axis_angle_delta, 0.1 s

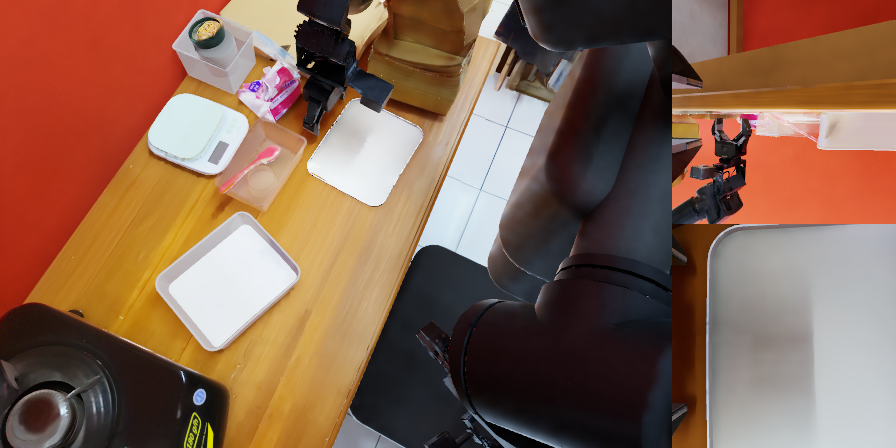R 416 -196 16, 3 -1 -100, 5 100 -1, 95. L 48 117 4, 91 -42 0, 0 0 100, 38. Camera 128 318 856, 17 -34 -93, -89 -46 0

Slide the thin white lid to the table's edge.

right position: 0.0 0.0 -0.9; rotation: 0.99 -0.15 -0.04 0.1; gripper: 9.4
left position: 0.0 0.0 0.0; gripper: 4.0
